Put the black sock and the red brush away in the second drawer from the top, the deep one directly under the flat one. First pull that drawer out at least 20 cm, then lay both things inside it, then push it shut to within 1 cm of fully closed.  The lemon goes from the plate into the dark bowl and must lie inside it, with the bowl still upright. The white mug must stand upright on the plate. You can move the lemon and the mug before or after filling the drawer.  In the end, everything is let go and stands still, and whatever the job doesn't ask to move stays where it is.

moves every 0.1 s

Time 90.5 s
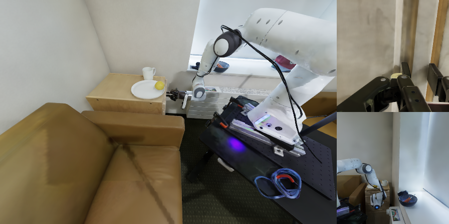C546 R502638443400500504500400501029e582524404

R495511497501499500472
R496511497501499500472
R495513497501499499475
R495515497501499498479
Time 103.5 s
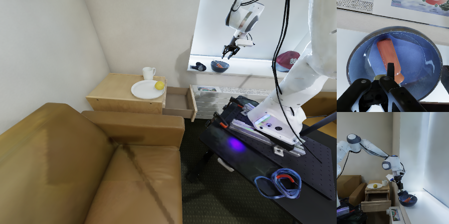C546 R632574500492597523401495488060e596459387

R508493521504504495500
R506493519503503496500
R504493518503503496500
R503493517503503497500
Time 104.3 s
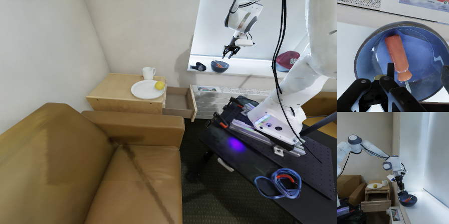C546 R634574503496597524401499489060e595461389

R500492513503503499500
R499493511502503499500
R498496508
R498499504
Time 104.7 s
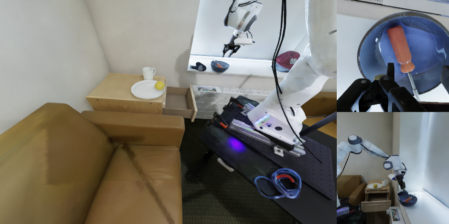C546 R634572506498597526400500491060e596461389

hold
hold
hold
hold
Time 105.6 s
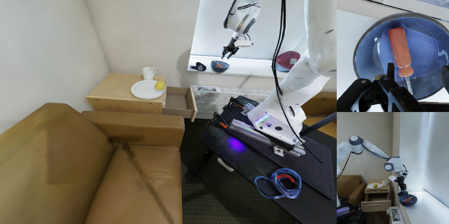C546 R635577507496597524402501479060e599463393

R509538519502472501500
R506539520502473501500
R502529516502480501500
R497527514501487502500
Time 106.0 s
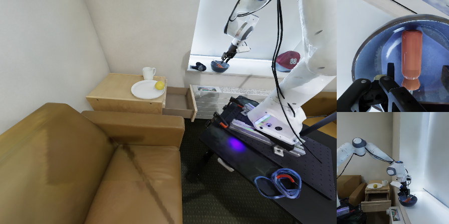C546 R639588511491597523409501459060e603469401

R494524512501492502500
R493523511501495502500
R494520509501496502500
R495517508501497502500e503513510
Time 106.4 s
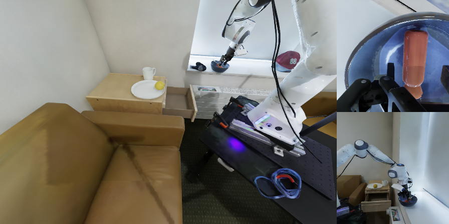C546 R637594513490597522410501456060e604473404

R496515507501497502500
R497512507502498502500
R499511506502498502500
R499511505502498502500
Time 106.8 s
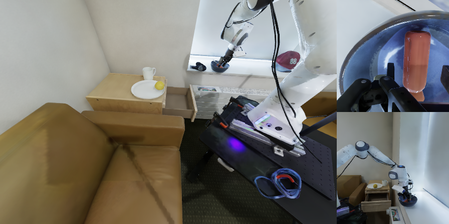C546 R637597514489597521410500455060e605475406

R498511505502498501500
R498510505502498501500
R498508504502498501500
R498506504502498501500
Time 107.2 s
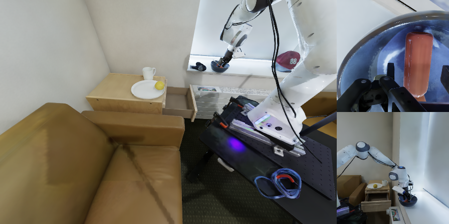C546 R637599515490597521411500455060e605477407

R498504503502498501500
R499503503502498502500
R499502502502498502460
R499502502502498502460
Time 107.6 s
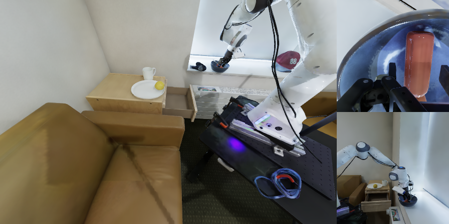C546 R637599515489597522411500455052e605477407

R499502501502498501460
R499502501501498501460
R499501500500499500462
R499500500500500500471
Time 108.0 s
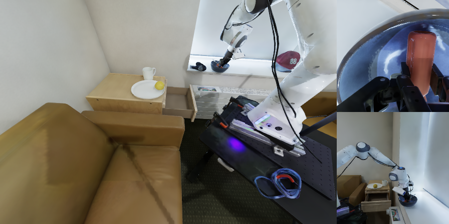C546 R637600515488597523411500454030e605477407

R499500500500500500471
R499500500500500500471
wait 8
R500488499
R500475499
R500454499
R500434497
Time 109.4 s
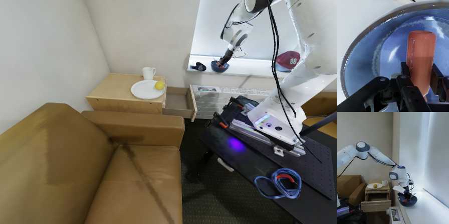C546 R637595517489596525412502453030e604476406

R496425491
R493424484497501502490
R485439471496503502490
R478455460495504502490
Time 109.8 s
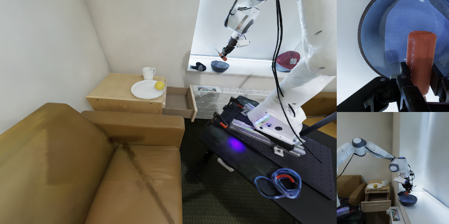C546 R634575518489596526412503452030e603467399

R471477451494506502490e500459459
R467492446494507501490e498464461
R467502446494507501490
R469505448495507500490
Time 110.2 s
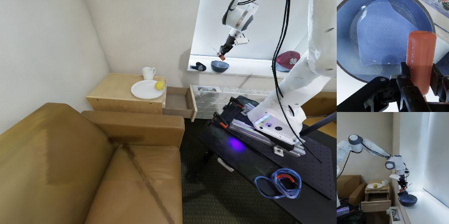C546 R623574508489597522410500456029e600460391

R471505449496508499490
R472505451496508499490
R472504451496508499490
R472504452496507500490
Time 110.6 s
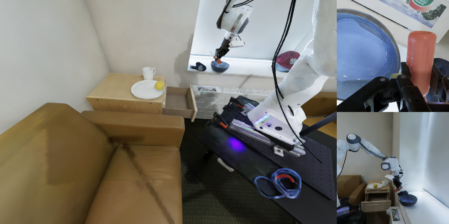C546 R613578497491598520408500461029e596457384

R473504453496507500490
R474503454497508500490
R474503455497508500490e508479472
R473504455497508500490e509480473
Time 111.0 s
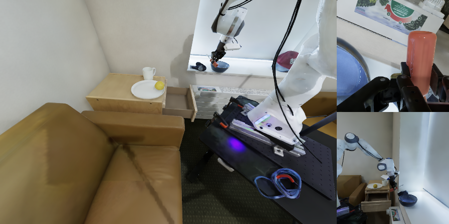C546 R603581486493598517406500466029e593455377

R473504455496507500490
R471504455497507501490
R471504456497507501490
R471504456497507500490
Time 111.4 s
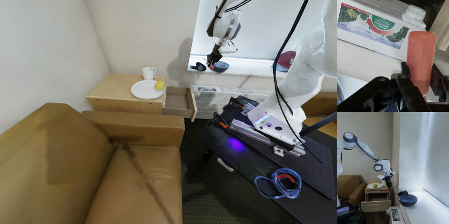C546 R593584475494599515404499471029e591453371

R472505457497507500490
R473505458497508500490
R474505458497508500490
R474505459497508500490
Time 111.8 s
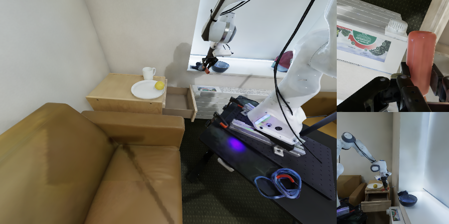C546 R582588465496599512403499476029e588452365

R474504459497508500490
R474504460497508500490e508489483
R474505460497507500490e507490484
R474505461497507500490
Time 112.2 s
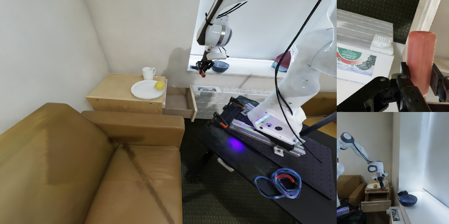C546 R572592454497599510402499482029e586452360

R473505460497507500490
R472506460497507500490
R472506460497508500490
R472507461497508500490
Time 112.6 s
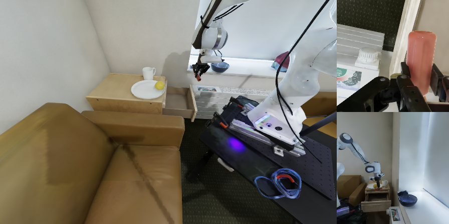C546 R562594444497600507401498487029e584453355

R473508462497508499490
R474509463497508499490
R474513464497508499490
R475516465497508499490
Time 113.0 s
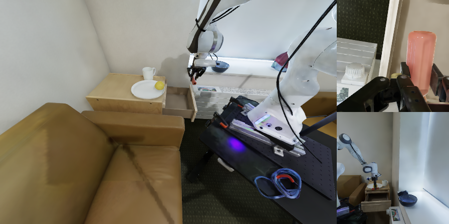C546 R552598433498600504400498491029e582453351

R476520467497509498490e489508493
R475523470497509498490e486512494
R475527474498509498490
R476530478498509499490
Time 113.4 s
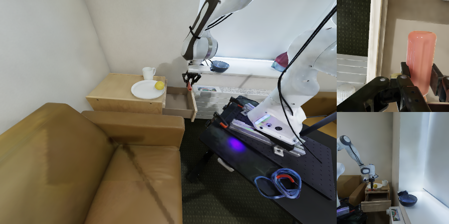C546 R544604422499600501400499497029e578457348

R479535483499507499490
R481538486500506499490
R484542491500505499490
R486545493500504499490
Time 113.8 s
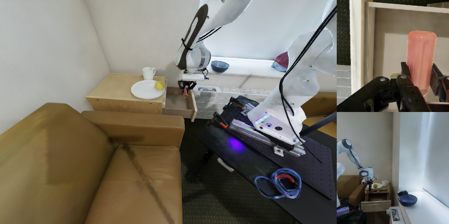C546 R538616415499600499400499500029e571464347

R489547496501504499490
R491548499501503500490
R493549502
R495550504
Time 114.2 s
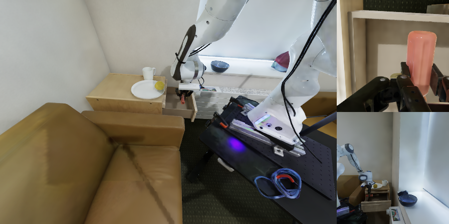C546 R535630412500600500400500502029e564474350

R496550507
R497550508
R497548508e487539525
R497543508e490535523
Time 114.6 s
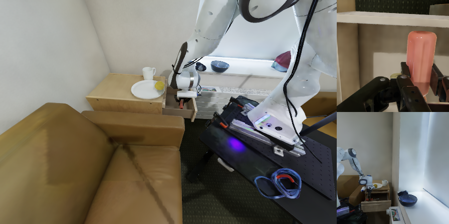C546 R535644412500600500400500502029e559485354

R497536507
R497528507
R497522506
R497517505
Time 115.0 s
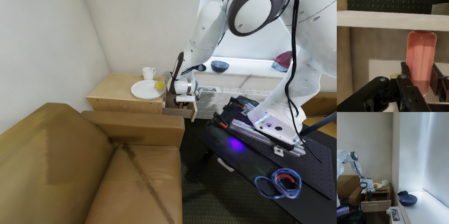C546 R534654413500600500400500503029e557493358

R498514505
R498510505
R499508505
R500508504
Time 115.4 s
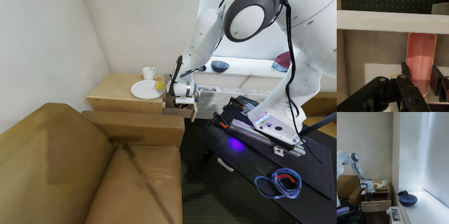C546 R534657413500600500400500503029e556497359

R500508504
R500509504
R500506504
R501503504
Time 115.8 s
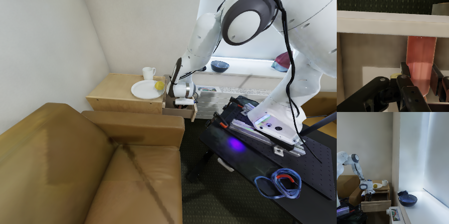C546 R534660413500600500400500503029e556499360

R501500504
R501498504
R501498504
R501498504
R501498503
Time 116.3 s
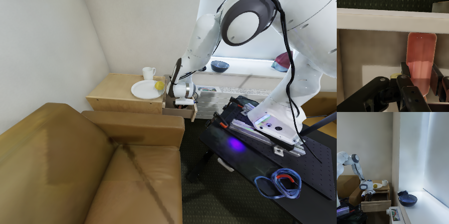C546 R534660414500600500400500503029e556500360

R501498501
hold
R499498499
R499498499
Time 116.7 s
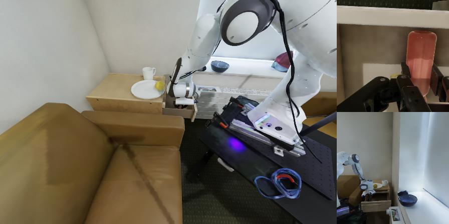C546 R534660414499600500400499503029e556500361

R499498499
R499498499
R500498499
R500498499
R500498499
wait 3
R502500499
R502500499
R502500499
R502500499
R502500499
hold
hold
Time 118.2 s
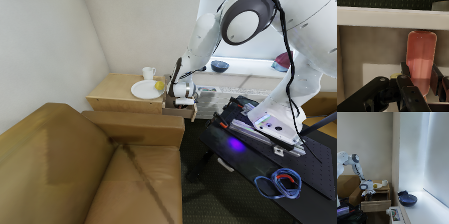C546 R534660414500600500400500503029e556499361

hold
R500499500500500500521
R500499500500500500521
R500499500500500500521
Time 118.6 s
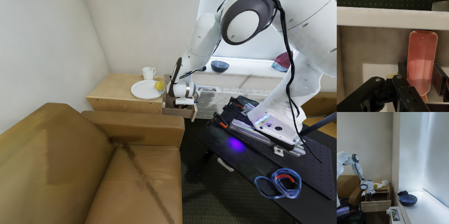C546 R534660414499600500400499503041e556499361

R500500500500500500514
hold
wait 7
R500488500
R500476500
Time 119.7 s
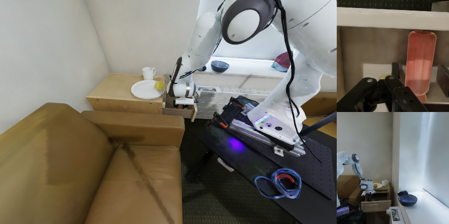C546 R534659414499600500400499503051e556498360

R500455500500496499539
R501437500500493499539
R502426496499485499536
R503421492498479499527
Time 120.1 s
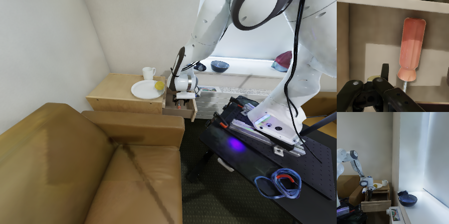C546 R532645416499600503400499494076e559487357

R506420490497474499518
R508420489497472498510
R508421489497472498500
R508422489498471499500e546436486
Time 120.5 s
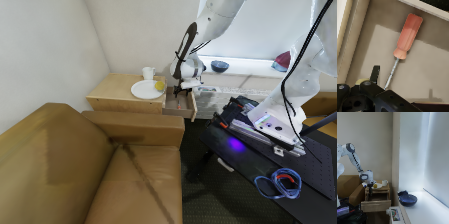C546 R532623416499600502405500468090e567470352

R505423490498471499500e549439488
R502423491498471499500
R495426495497472499500
R488429498498472500500
